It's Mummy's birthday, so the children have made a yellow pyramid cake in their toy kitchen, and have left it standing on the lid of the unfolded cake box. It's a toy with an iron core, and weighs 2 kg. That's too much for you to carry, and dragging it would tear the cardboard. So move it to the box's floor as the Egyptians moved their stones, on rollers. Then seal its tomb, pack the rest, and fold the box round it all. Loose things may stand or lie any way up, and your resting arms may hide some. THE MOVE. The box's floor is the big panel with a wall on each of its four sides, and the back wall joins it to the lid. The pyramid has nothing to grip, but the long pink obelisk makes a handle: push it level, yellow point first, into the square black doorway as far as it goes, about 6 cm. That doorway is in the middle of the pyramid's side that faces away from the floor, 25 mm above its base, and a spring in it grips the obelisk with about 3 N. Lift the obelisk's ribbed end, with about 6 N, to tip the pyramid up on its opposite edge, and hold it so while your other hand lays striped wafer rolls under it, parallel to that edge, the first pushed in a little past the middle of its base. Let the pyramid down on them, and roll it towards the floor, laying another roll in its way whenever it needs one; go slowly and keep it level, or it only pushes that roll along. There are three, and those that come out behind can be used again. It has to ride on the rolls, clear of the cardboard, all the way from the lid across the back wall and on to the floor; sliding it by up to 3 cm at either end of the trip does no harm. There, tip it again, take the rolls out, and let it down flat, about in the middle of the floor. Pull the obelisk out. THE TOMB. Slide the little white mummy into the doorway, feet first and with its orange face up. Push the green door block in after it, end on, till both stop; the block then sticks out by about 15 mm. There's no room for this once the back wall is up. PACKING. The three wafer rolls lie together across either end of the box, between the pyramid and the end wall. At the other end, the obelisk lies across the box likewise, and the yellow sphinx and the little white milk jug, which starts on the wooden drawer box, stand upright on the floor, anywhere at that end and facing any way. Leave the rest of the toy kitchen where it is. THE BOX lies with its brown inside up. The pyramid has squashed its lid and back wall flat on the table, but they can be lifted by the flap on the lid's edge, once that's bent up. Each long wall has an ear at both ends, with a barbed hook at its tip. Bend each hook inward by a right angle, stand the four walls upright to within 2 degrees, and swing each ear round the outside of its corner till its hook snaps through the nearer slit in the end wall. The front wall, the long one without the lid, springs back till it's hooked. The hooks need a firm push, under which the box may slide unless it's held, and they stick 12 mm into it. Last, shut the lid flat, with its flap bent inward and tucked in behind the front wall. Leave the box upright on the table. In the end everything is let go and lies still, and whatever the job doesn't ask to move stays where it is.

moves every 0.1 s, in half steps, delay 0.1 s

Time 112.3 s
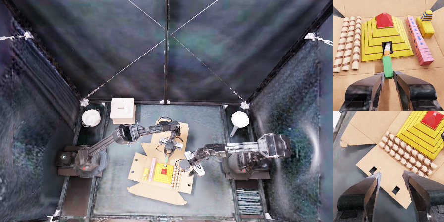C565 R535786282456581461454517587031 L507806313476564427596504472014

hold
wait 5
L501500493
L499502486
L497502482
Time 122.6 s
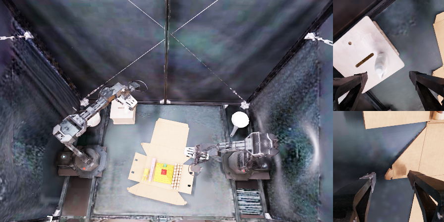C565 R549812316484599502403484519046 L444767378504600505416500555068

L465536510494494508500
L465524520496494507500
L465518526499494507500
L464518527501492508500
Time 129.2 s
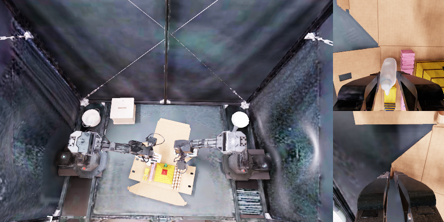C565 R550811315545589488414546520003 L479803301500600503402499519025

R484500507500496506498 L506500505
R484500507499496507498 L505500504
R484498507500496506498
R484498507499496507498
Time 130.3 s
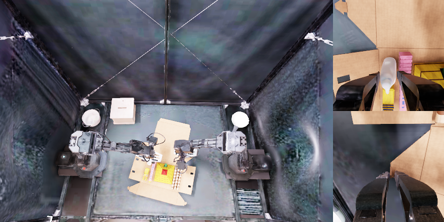C565 R550811315544589489413545520010 L479802302499600503402499519036

R472438484517520517500 L500448500
R485430459532540530500 L498438506
R505436436545556540500 L497440510501500496500
R515450429546554542500 L493462523500500494500
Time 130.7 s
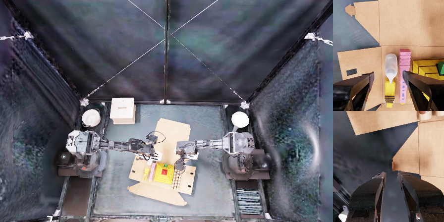C565 R549804312532595495416531545015 L479796303498600503402498519047

R517462436540548536500 L491482529499500492500
R516474450531538529500 L487500537498498493500
R512482461525532523500 L480510536498498493500
R512488458521536525500 L477514536
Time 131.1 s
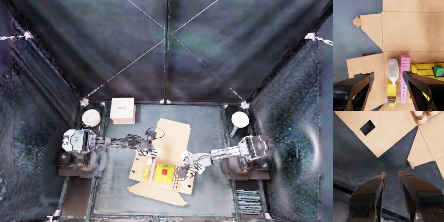C565 R552799301514598511433501574015 L478793308502600503402501520047

R513490448519540530500 L476514535497500495500
R515494442510544535500 L479514532
R518496439502544535500 L480512527498500496500
R511500447493538533500 L477514530500500494500
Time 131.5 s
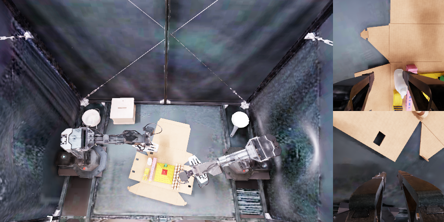C565 R555799292502598518459484590015 L475795315505600502402504520047

R507504451488532532500 L476514535498500493500
R508520444484538541500 L477514533497498495500
R511534431483548551500 L480512530
R510548427482548553500 L478512529498498496500
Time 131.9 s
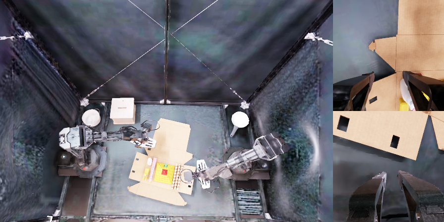C565 R558802282485598513492485599015 L472797322508600501402507520047

R505558429480544549500 L476514532498500493500
R475550461485530530500 L477516533498500493500
R451542487491516514500 L479514532
R441522511497508503500 L481518526
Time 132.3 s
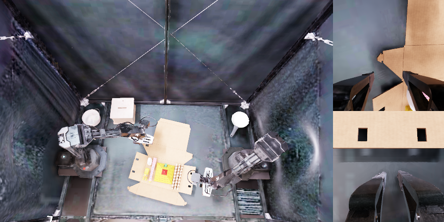C565 R557811272465593510522497597015 L469800328511599500403511521047

R435502515498504499500 L485520521498500496500
R445474509 L488532514
R452456504497502500500 L491542508
R456440502 L494544500
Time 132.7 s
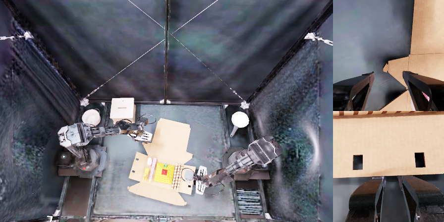C565 R550813275468594511525497597015 L468803332514599500403514521047

R446424504496502507500 L498540493
R437422507498500509500 L496530492
R433428508498500509500 L493526489
R428442507498498509500 L492518491
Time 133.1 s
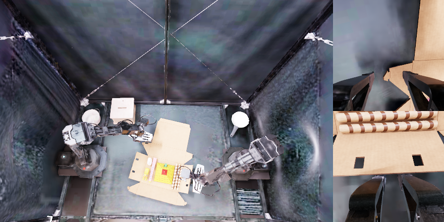C565 R544804276470595511525496597015 L468808333514599500403514521047

R427452509497498510500 L492514491
R435466508498498509500 L492510491
R442476506498500509500 L492510491
R449480504499500507500 L492508491
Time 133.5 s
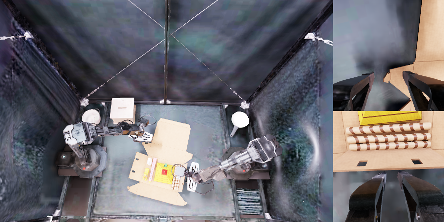C565 R536799278469594510525497597015 L468809333514599500403514520047

R455482504501498508500 L491508489
R463482500501496508500 L494506492
R470482501499498507500 L497504495
R473482501499498507500 L501502496
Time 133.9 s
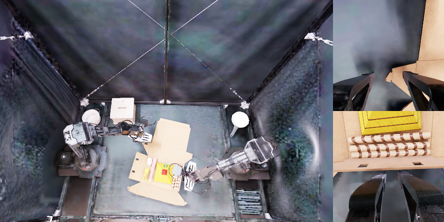C565 R533799279469594511525497597015 L467809332513599500403513520047

R476482501499498507500
R477484499499498507500
R477484499499498507500
R482486500
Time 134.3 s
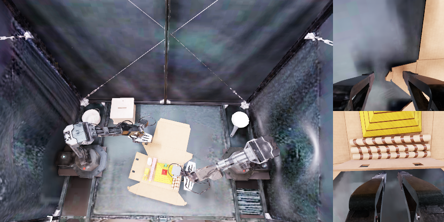C565 R531798278468594510524498597015 L467810332513599499403513521047

R492492501
R496496502
hold
hold
R523474519495504496527 L505500497500502500460
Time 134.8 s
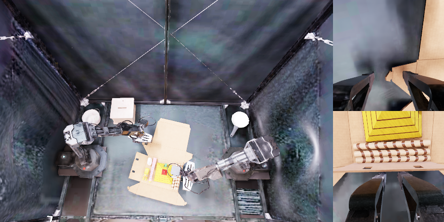C565 R530797278466594510524498597015 L467810332513599499403513521047

R547450537491508492527 L510498498500502500460
R534442589489508488515 L510498498502502501468
R517454632487504484500 L509496502502502501487
R500468642487504484500 L502498504503500505500
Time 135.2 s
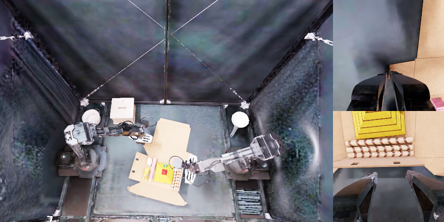C565 R533789289470595507524501597041 L468810331513599499403513522004

R494470628489502488500 L500498506505500512500
R498482592491498489500 L499498504504500511500
R497494571492498491500 L498498506502502507500
R496500576491498489500 L495496506506502521499
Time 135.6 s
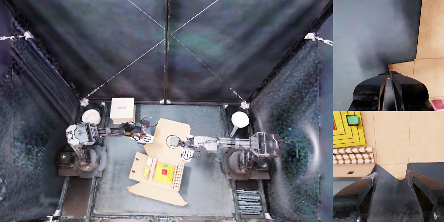C565 R532784313475597503525503597041 L469810331508600501403508522003

R496500588489498488500 L494494508512502536499
R497504597489500488500 L496492507515504547499
R494506597489500488500 L495492509516504550499
R494512581491500489500 L496492507514502549499
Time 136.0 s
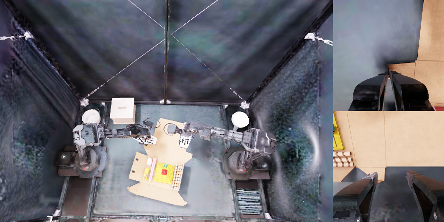C565 R531783331481598500524505597041 L469809331488599506403487522003

R493516570491498489500 L496490507512500547499
R492534587491498489500 L499490507512500542499
R489550609488498487500 L499490507510500535499
R491570619488500487500 L500492506508500522499
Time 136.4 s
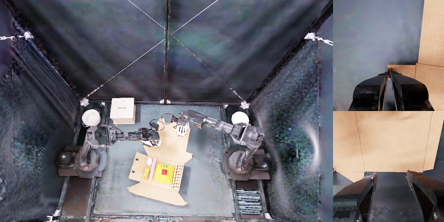C565 R529787348488599496523507597041 L470810330463592512410462520003

R492582614488500487500 L500492506504498514499
R489578587489498491500 L502492504503498505499
R485568564492498494500 L503494505
R488548524494498498500 L503494505
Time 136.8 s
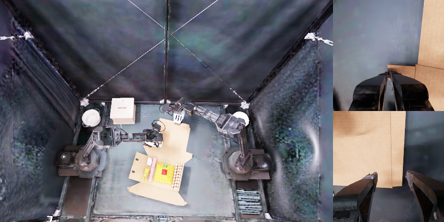C565 R528801369495599491524510597041 L470810330456589514413454520003

R490534494 L500494506
R491514482 L500494506
R494506479 L503492505
R495502478 L500494506
